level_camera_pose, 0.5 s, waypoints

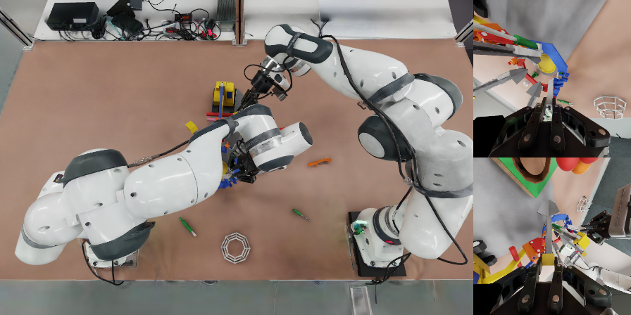R 8 844 496, -59 58 -56, 8 -65 -76, 26. L -26 878 255, -60 79 -8, 60 38 -71, 13. Camera 1058, 0 94 34, 100 0 0
R502711374441558444508435424026 L493720314440579492560538429013

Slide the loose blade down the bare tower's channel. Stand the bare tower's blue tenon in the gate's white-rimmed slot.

R502711374441558444508435424000 L496718313439579497553538424000
